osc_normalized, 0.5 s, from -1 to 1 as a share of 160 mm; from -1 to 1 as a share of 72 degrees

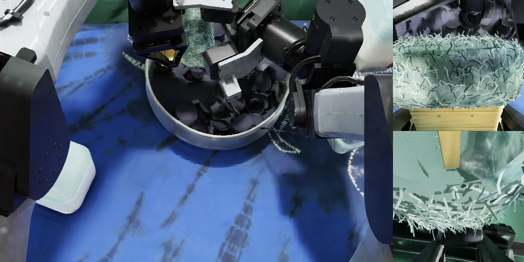R 448 -75 161, 68 73 -10, -2 15 99, 30. L 395 -6 151, 1 -24 -97, -100 -5 1, 68. Camera 1 0 715, 41 -6 -91, -3 -100 5

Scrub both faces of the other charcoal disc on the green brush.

[-0.533, -0.024, 0.002, -0.001, 0.020, -0.008, 1.00, -0.002, 0.001, -0.002, -0.001, 0.002, -0.001, 0.43]
